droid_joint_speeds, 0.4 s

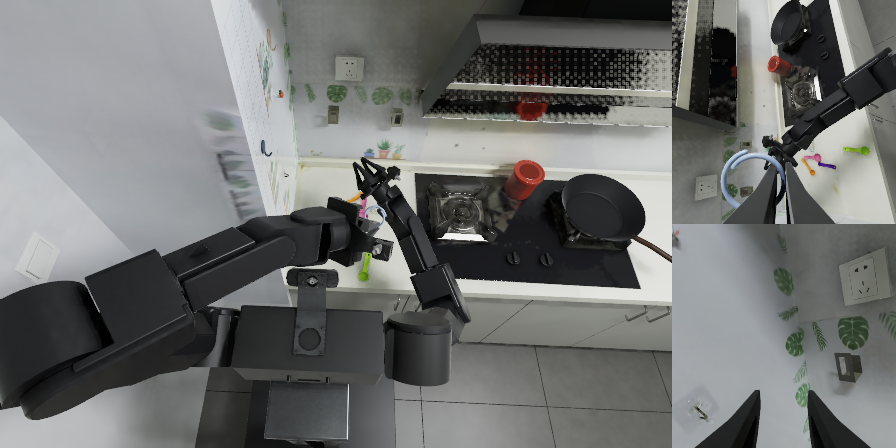R joints -30 22 25 -90 -50 16 4, 553 -90 368, 71 63 32, 70 -69 -19, 31. L joints 15 -172 52 120 127 -19 -7, 174 -101 662, 49 -67 -56, -69 9 -72, 6. Camera -185 -45 1271, 51 1 -86, 5 -100 1

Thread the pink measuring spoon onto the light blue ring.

[-0.03, -0.04, 0.11, 0.06, 0.07, -0.43, 0.52, 0.68, 0.00, 0.00, 0.00, 0.00, 0.00, 0.00, 0.00, 1.00]
